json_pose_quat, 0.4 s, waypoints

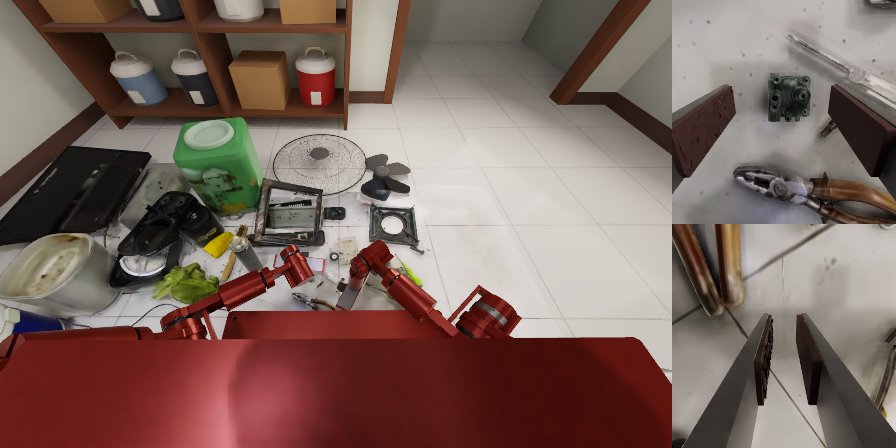R 367 -57 53, 1 1 -100, 87 -49 1, 15. L 480 108 61, 25 -4 -97, -11 -99 1, 61. Base. Camera 114 -2 884, 58 0 -81, 0 -100 0
{"right": {"position": [0.367, -0.057, 0.053], "rotation": [0.001, -0.862, -0.506, -0.008], "gripper": 0.015}, "left": {"position": [0.480, 0.108, 0.061], "rotation": [0.011, 0.990, -0.052, 0.129], "gripper": 0.061}, "base": [0.000, 0.000, 0.000]}

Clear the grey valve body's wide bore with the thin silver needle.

{"right": {"position": [0.368, -0.057, 0.047], "rotation": [0.001, -0.863, -0.505, -0.006]}, "left": {"position": [0.481, 0.106, 0.054], "rotation": [0.012, 0.991, -0.058, 0.124], "gripper": 0.060}}
